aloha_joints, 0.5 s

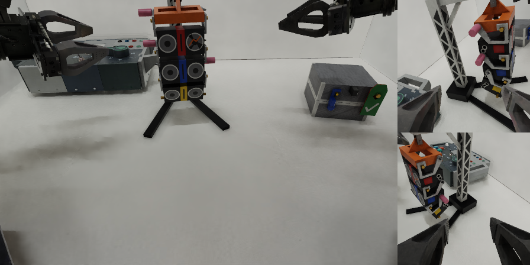R joints -9 4 52 -80 -61 31, 352 -157 211, 49 82 -30, 86 -50 6, 47. L joints 17 12 61 74 -76 -1, 326 194 188, 61 -78 -15, -78 -55 -29, 67. Camera -108 0 315, 79 2 -61, 1 -100 -2
[0.305, 0.201, 1.058, 1.293, -1.330, -0.024, 1.00, -0.151, 0.069, 0.905, -1.397, -1.073, 0.540, 0.69]

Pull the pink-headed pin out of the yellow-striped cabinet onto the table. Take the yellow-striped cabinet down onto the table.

[0.148, 0.461, 0.756, 1.575, -1.229, -0.022, 1.00, 0.001, 0.379, 0.505, -1.758, -1.183, 0.704, 0.50]
